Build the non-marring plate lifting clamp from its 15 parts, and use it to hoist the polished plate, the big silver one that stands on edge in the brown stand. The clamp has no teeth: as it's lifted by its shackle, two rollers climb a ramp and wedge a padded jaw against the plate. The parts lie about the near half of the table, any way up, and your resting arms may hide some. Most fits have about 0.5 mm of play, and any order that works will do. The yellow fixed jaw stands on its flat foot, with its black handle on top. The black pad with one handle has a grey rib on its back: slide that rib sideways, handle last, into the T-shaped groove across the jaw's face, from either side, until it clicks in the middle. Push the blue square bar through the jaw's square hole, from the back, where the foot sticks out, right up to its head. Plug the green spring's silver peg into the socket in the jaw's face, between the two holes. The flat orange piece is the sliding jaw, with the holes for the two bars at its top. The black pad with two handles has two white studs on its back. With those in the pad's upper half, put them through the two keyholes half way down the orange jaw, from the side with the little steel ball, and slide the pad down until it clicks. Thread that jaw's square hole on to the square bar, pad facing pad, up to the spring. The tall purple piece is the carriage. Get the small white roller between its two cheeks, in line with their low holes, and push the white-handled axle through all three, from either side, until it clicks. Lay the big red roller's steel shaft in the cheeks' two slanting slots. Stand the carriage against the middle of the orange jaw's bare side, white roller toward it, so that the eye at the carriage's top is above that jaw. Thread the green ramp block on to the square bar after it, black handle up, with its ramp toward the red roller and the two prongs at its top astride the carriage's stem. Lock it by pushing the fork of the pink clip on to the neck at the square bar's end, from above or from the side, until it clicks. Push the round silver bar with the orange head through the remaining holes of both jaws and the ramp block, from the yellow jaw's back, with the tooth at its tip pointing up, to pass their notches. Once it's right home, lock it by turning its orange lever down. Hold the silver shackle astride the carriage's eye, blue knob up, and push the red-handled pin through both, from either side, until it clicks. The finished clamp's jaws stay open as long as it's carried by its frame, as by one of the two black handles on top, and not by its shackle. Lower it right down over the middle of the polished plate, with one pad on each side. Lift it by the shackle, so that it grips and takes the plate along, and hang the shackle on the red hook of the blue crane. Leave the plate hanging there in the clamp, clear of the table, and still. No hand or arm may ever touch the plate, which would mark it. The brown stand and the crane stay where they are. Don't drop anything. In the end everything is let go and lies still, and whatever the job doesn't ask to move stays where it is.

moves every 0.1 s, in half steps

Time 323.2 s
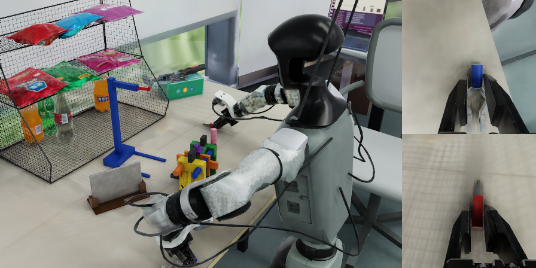C529 R514676575434567533549504587017e569623529 L496675421527593524559504419018e510607392

R504500503
R505500505
R504500503
R504500503
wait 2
R502500502500502500495 L500500500500500500495
R502500502500500500495 L500500500500500500495
hold
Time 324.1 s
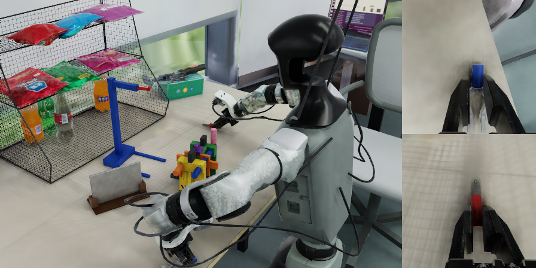C529 R514676575435568534549504587013e569623529 L496675421526593524559504419014e510607392

hold
hold
hold
hold
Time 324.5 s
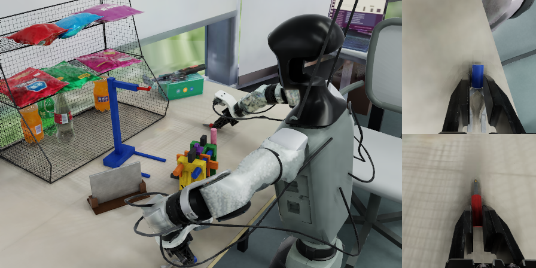C529 R514676575434568533549504587013e569623529 L496675421526593524559504419014e510607392

hold
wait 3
R498500498500500500495 L500500500500500500494
R498500500500500500494 L500500500500500500494
R498500498500500500495 L500500500500500500495
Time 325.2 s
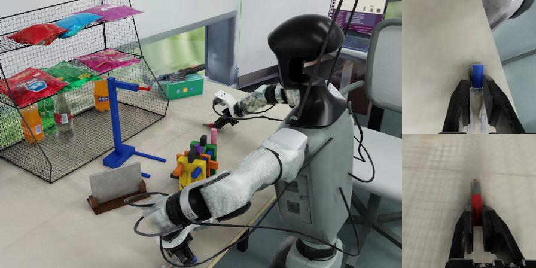C529 R514676575435568534549504587013e569623529 L496675421527593524558504419014e510607392

hold
hold
R500500500500500500488 L500500500500500500487
hold
